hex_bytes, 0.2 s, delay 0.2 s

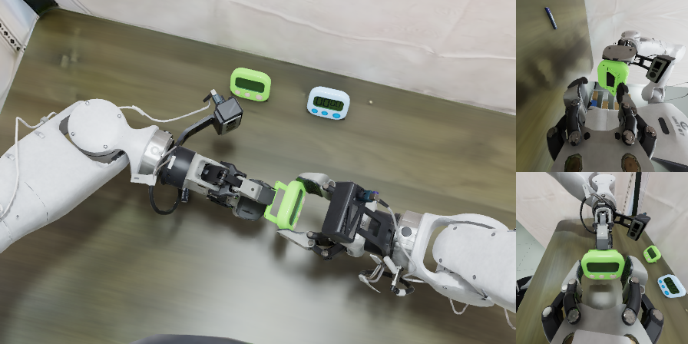R 46 859 202, -92 22 33, 34 0 94, 72. L 9 879 217, 93 14 -34, 13 -99 -5, 49. Camera 1044, 0 96 28, 100 0 0

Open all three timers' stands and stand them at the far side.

80080080080380A7FDBC88077718248008008009AC
